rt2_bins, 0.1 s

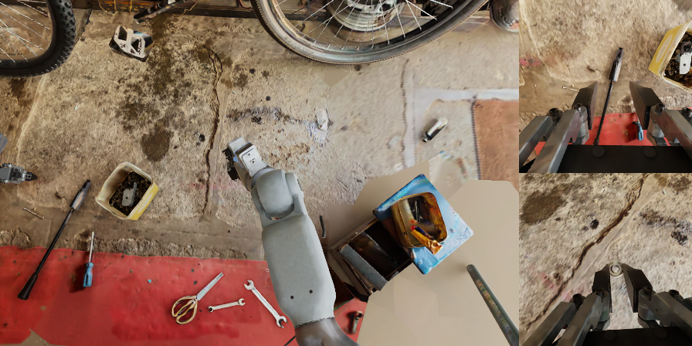R 607 -96 100, 49 37 -78, 60 -80 0, 16. L 494 366 224, 14 -6 -99, -11 -99 5, 36. Camera 322 -163 1028, 25 -1 -97, 4 -100 2

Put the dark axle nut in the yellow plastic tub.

0 126 132 129 128 128 131 255 128 128 128 128 128 128 165
